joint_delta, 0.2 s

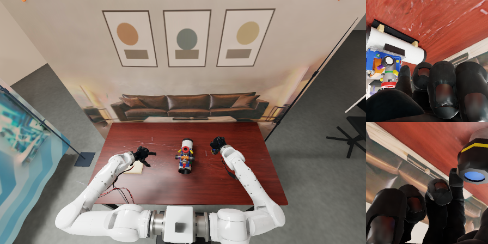R joints -71 -34 75 -120 -48 -4 40, 473 -222 311, -2 16 -99, -100 -6 1, 33, tips -56 -132 168, -27 -170 163, -30 -151 102, -14 -149 95, -2 -130 70. L joints 100 -10 -87 -113 25 -22 -12, 412 254 246, -14 -40 -91, 94 -34 1, 73, tips -57 113 204, -34 196 198, -1 133 118, 2 131 100, 14 126 83. Camera -71 -30 1282, 63 4 -77, 4 -100 -2

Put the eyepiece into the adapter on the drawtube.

R551458455503479511529492t500500500i500500500l500500500 L500500500500500500500502t501500500i501499500r500500500l500500500
